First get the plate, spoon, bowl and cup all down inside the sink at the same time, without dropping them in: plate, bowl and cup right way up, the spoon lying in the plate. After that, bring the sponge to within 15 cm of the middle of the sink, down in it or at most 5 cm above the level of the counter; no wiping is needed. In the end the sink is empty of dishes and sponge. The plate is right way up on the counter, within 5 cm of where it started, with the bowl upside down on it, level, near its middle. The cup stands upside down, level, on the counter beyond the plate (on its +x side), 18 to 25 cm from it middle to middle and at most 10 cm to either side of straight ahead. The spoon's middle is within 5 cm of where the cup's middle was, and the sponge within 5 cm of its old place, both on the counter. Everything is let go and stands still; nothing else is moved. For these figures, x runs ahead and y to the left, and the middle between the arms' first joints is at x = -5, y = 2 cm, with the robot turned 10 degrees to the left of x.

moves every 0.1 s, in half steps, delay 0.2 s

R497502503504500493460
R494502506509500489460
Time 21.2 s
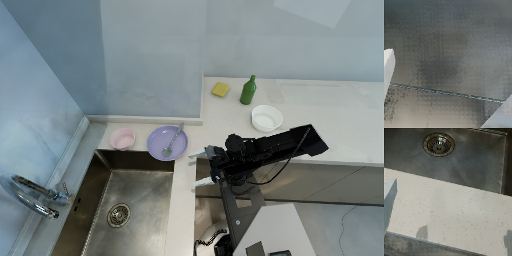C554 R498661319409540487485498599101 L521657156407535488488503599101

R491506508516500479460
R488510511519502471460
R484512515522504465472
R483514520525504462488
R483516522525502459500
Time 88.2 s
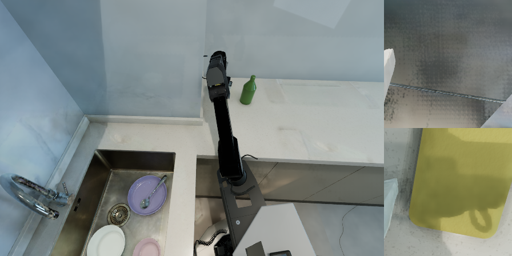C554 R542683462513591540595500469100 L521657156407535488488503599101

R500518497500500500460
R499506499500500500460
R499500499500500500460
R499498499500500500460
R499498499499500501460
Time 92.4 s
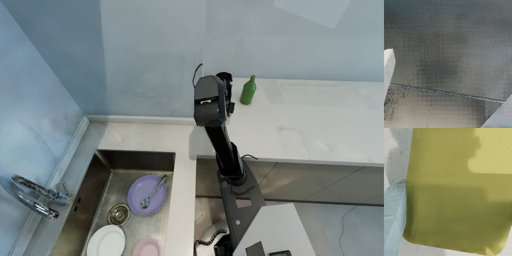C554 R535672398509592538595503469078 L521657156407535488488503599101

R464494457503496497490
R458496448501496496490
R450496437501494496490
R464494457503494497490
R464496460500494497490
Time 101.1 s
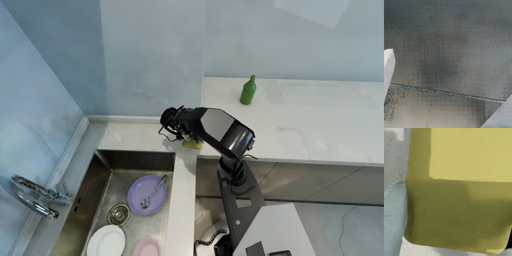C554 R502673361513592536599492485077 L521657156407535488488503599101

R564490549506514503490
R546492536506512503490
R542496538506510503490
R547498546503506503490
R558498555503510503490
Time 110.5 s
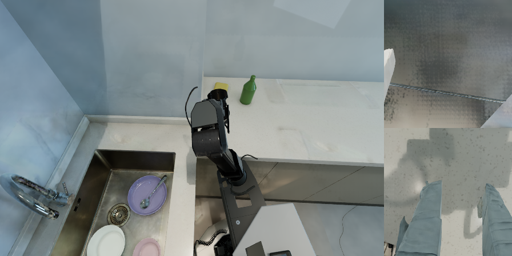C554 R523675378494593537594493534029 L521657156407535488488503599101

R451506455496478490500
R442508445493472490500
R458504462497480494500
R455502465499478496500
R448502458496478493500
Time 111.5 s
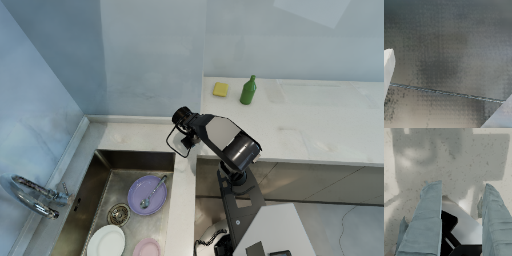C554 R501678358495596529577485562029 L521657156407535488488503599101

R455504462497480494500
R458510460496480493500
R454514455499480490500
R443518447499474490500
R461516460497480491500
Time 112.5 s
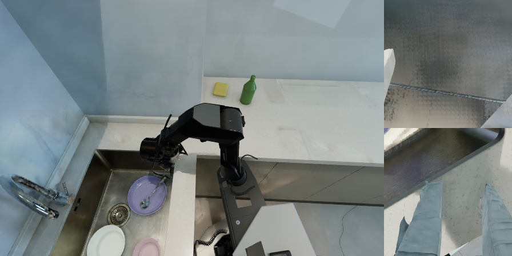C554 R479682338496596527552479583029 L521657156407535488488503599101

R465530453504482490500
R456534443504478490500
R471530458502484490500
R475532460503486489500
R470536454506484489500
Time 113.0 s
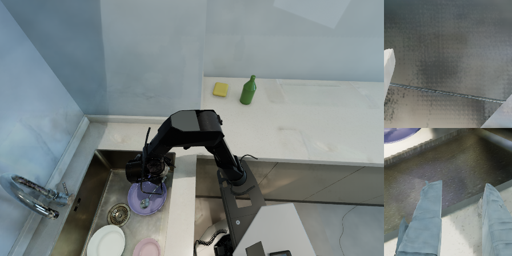C554 R469687326497596529538474589029 L521657156407535488488503599101

R461544443504480490500
R477536459503484492500
R479538461506486492500
R472542457506484492500
R466550447504482490500
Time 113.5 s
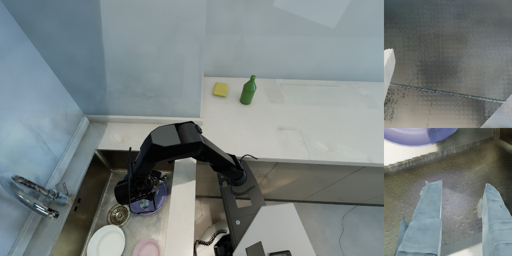C554 R462694316499595532525469592029 L521657156407535488488503599101

R481542463506486492500
R482544464506486492500
R478548457506482492500
R468556447504480493500
R484546463504486493500
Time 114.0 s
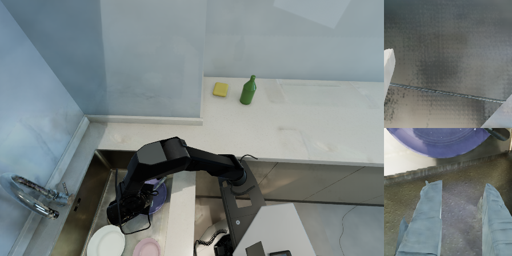C554 R455701306499593536512465593029 L521657156407535488488503599101

R486550466507486493500
R482552462507484493500
R477560453503482494500
R489550469503488494500
R495546483504492496500
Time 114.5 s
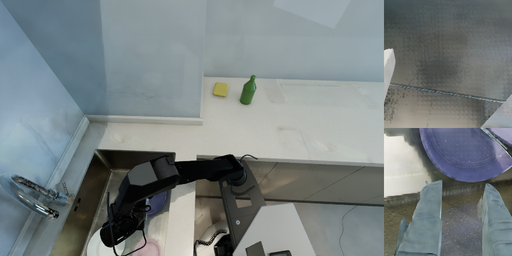C554 R449711295496592538499462592029 L521657156407535488488503599101

R495544489504492496500
R493542490503492497500
R497538491503494497500
R497530494503494497500
R497518497
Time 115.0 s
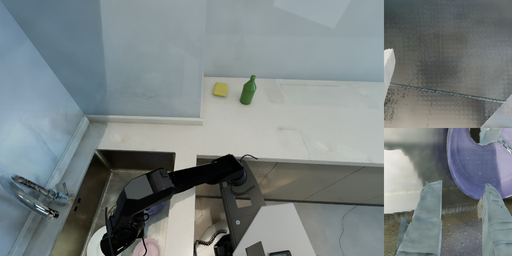C554 R446721291496592540491460591029 L521657156407535488488503599101

R497516500
R497516503
R499518504
R500518506
R498518507
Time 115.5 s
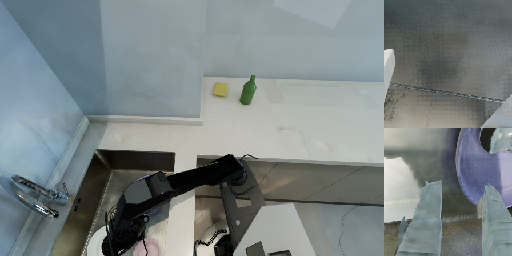C554 R446724290496592540489460591029 L521657156407535488488503599101

R498514507
R500510506
R501506504
R500504503
R499502504
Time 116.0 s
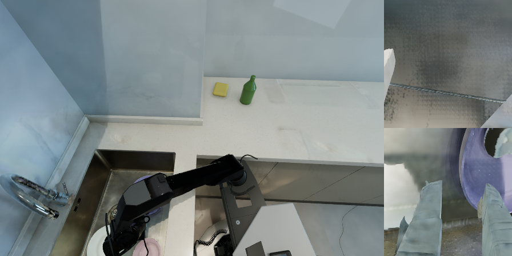C554 R446727290496591540489460591029 L521657156407535488488503599101

R500502503
R501502504
R501502504
R500502503
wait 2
R500502503
R499502504
R500502503
hold
R500516511
R501532518
R502548528
R504558530
R504540521
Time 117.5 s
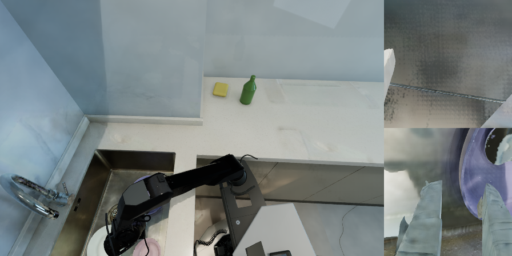C554 R445730292495592540489460591029 L521657156407535488488503599101

R505530517
R503528514
R501520510500500500471
R504512507501500499471
R503504503501498499485
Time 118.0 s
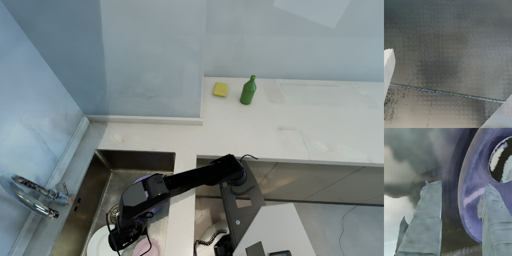C554 R445738296495591541489459591022 L521657156407535488488503599101

hold
hold
hold
R501482501
R501462501
R499450501
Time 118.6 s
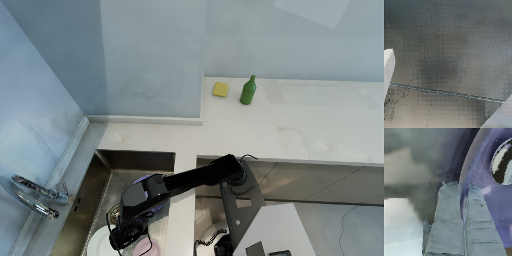C554 R445739296495591541488459591005 L521657156407535488488503599101

R493446498
R493464496
R496482499
R497492500
R499494501
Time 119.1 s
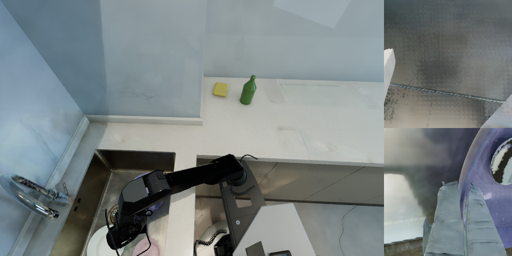C554 R445732297495591541488459590005 L521657156407535488488503599101

R499494501
R499494501
R499496501
R499494501
R497494500
R499494501
R499496501
R497494500
R497494500
R499496501
R499496501
R499494501
R499494501
R497496500
R497496500
R497496500
R499496501
R499496501
R499496501
R499496501
R499496501
R499474499
R499452499
R499420493499502501496
R497398486
R498380480497502506496
R499372476496502507496
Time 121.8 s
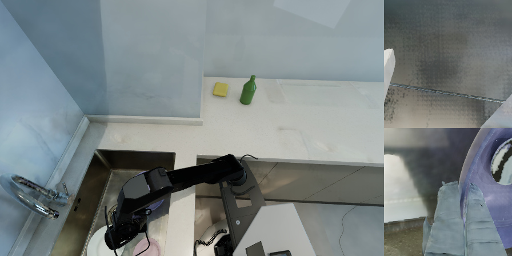C554 R447723297498591542488459590005 L521657156407535488488503599101

R504370490498502507496
R507370502
R517378526500504503496
R525384543499506504496
R526416558499506504496
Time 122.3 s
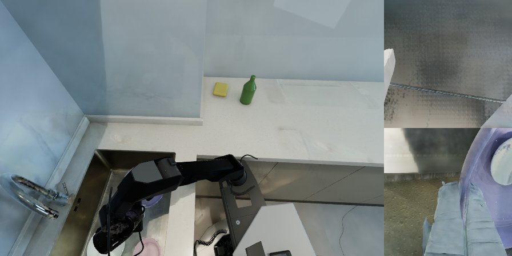C554 R450696295498591542490458590005 L521657156407535488488503599101

R524442568499508504496
R524456571497508503496
R516470546497506503496
R513476548499506504496
R519484560500506503496
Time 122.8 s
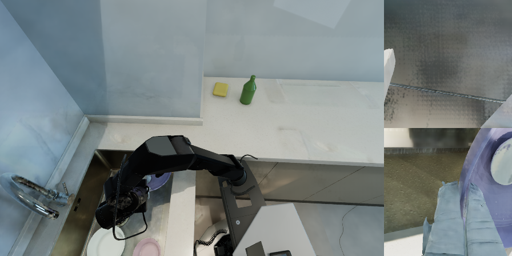C554 R456682308499591541494459591005 L521657156407535488488503599101

R527482577500508503496
R519482551500506503496
R518482550499508504496
R520488558500506503496
R527488577501510501496
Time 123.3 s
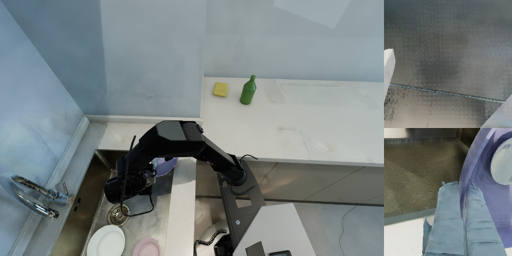C554 R460679321500591540497460591005 L521657156407535488488503599101

R518490550500506503496
R518494550501506504496
R522500554500506503496
R526498561501508501496
R516496543500506503496
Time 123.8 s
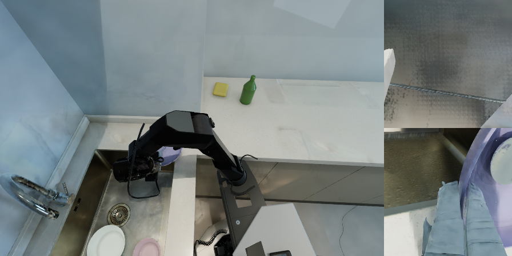C554 R465679334502592540500460592005 L521657156407535488488503599101

R509508527501504504496
R505518520
R510522519
R507518516500504500496
R504514513
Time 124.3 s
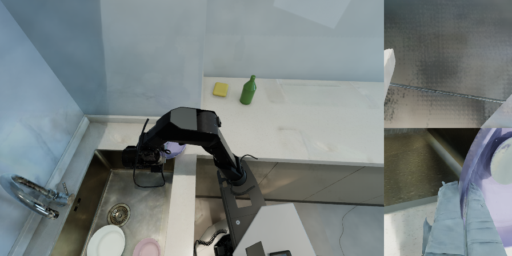C554 R468681342502591540503460591005 L521657156407535488488503599101

R501512507
R501514501
R501516501
R501516501
R500514500
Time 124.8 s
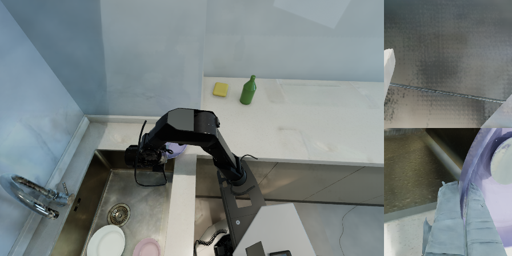C554 R469685344502592540504460591005 L521657156407535488488503599101

R500508500
hold
hold
hold
R499500501500500500524
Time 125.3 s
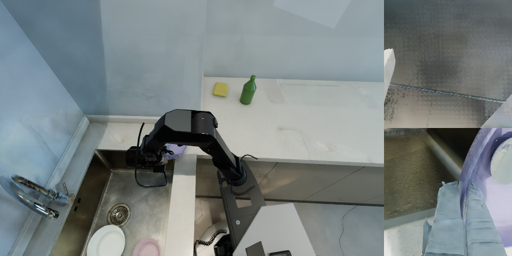C554 R469687344503591540504460591005 L521657156407535488488503599101

R499500501500500500524
R500500500500500500518
hold
hold
hold
hold
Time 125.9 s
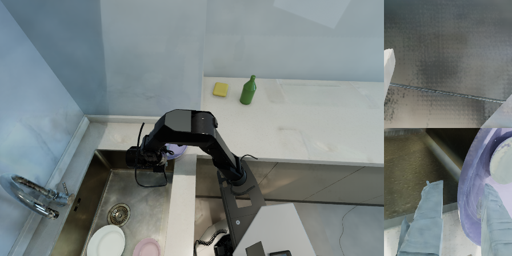C554 R469687344503591541504459591028 L521657156407535488488503599101

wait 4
R499480490
R499460482
R496440484494490500500
R496430493490482498500
R500444514486476497500
R504460533485472495500
R511472545485474495500
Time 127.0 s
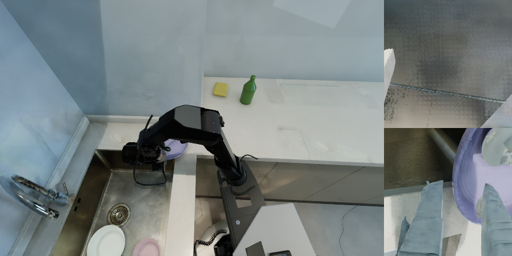C554 R469677342502593536493464593028 L521657156407535488488503599101

R510478548485474495500
R512482550485472495512
R512484550485472495512
R515488550483472494507
R516490551483472494500
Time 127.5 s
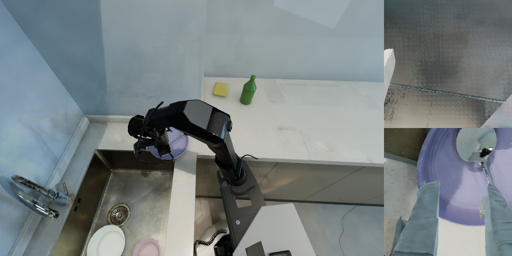C554 R471671351499598521463480591036 L521657156407535488488503599101

R519498551483474494500
R518502547485478495500
R514504531490488496500
R511508526493492496500
R508508520492488497500
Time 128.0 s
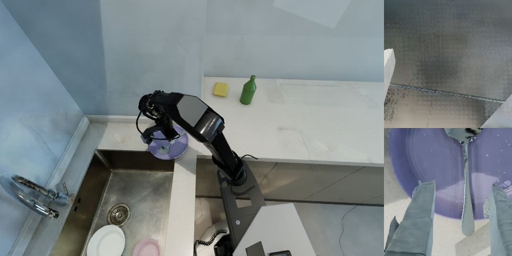C554 R474669361499600507439494579039 L521657156407535488488503599101

R510508521492488497500
R507506513494494500500
R504510507
R501514504497498500500
R501516504
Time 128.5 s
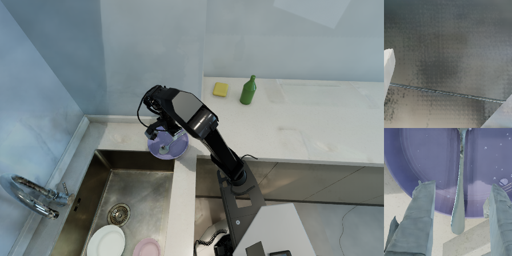C554 R476671365500600502432499574039 L521657156407535488488503599101

R504518504497498497500
R504516504
R503510503
R501504501
hold
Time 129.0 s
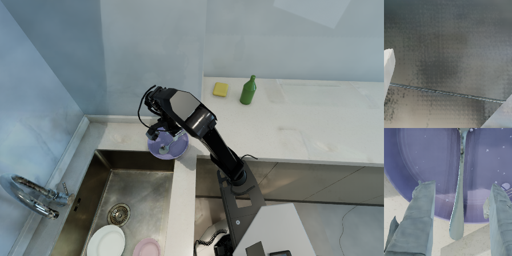C554 R476673366501600500431500572039 L521657156407535488488503599101

hold
R501520504499498501500
R503538509
R506554506499498499500
R504562501
R503542497
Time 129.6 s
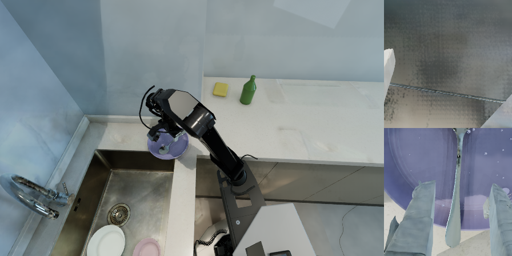C554 R476678368500600501430499572039 L521657156407535488488503599101

R504530496
R501528499
R501520499499498499460
R503512497499500499460
R501504499500500500475
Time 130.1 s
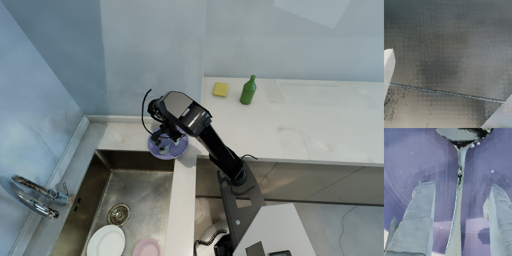C554 R477686368500600500430500571032 L521657156407535488488503599101

R500502497500500500495
hold
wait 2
R501482499
R501462499
R497452503
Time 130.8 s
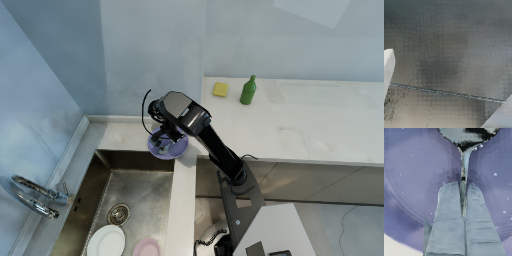C554 R477687367500600500430500571004 L521657156407535488488503599101

R494452506
R496470504
R497486503
R499494501
R500494500
